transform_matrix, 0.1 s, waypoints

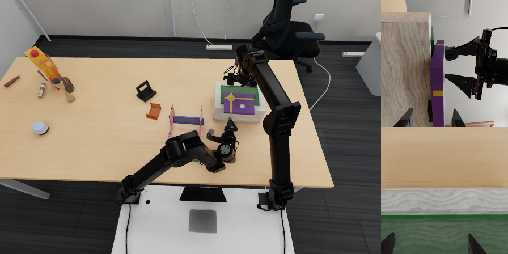R 513 -171 148, 39 -1 -92, -6 -100 -1, 59. L 323 -117 108, 99 -6 10, -10 0 100, 30. Camera -189 31 905, 51 3 -86, 4 -100 -2
right matrix: 0.918 -0.055 0.393 0.513 -0.054 -0.998 -0.013 -0.171 0.393 -0.009 -0.919 0.148; gripper: 0.059
left matrix: 0.057 -0.099 0.993 0.323 0.998 -0.004 -0.058 -0.117 0.010 0.995 0.098 0.108; gripper: 0.030

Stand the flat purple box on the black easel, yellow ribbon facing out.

right matrix: 0.918 -0.056 0.394 0.514 -0.055 -0.998 -0.013 -0.171 0.394 -0.009 -0.919 0.148; gripper: 0.060
left matrix: 0.056 -0.101 0.993 0.353 0.998 -0.002 -0.056 -0.116 0.007 0.995 0.101 0.118
